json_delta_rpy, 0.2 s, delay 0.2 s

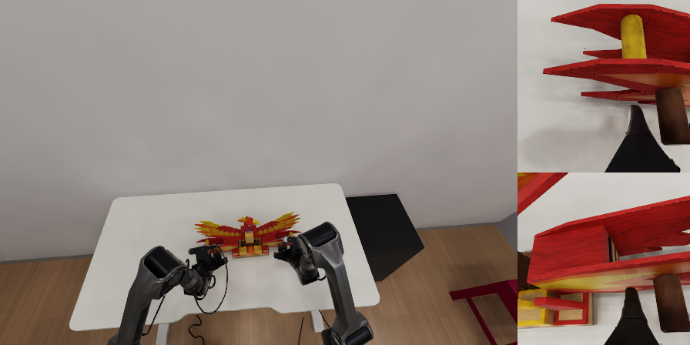R 346 -190 57, 71 19 -68, 1 -97 -26, 48. L 337 110 55, 71 -16 -69, 2 -97 25, 38. Camera -61 -56 1073, 63 -4 -77, -8 -100 -1

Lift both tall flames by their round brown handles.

{"left": {"position": {"x": 0.1, "y": 0.3, "z": 0.1}, "rotation": {"roll": 0.2, "pitch": 0.0, "yaw": 0.1}}}
